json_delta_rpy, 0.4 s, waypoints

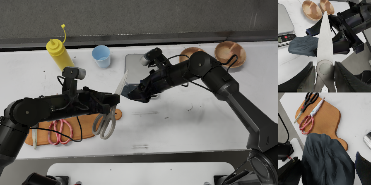R 277 6 225, -1 74 -68, 71 -47 -52, 74. L 219 75 300, 36 -75 -56, -45 -67 60, 25. Camera -3 -4 863, 39 1 -92, -1 -100 -1

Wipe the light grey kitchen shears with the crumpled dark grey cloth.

{"right": {"position": {"x": 16.6, "y": 22.5, "z": 29.5}, "rotation": {"roll": 6.7, "pitch": 13.6, "yaw": -11.1}, "grip": 0.33}, "left": {"position": {"x": 20.5, "y": 2.4, "z": 45.4}, "rotation": {"roll": -10.9, "pitch": 9.2, "yaw": 15.3}, "grip": 0.00}}
